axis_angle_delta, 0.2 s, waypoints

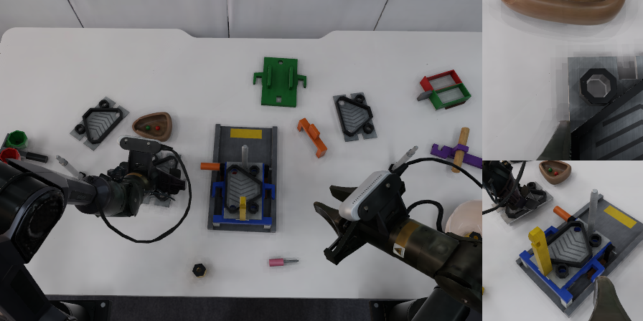R 179 -144 252, 57 58 -58, 68 -73 -6, 33. L 315 186 33, 55 -10 -83, -15 -99 1, 79. Camera -1 1 858, 38 0 -92, -1 -100 0

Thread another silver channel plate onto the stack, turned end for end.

right position: 0.1 0.0 -0.2; rotation: -0.70 0.71 -0.02 0.6; gripper: 3.3
left position: 0.3 -0.2 -0.6; rotation: -0.09 -0.92 -0.37 1.4; gripper: 3.8
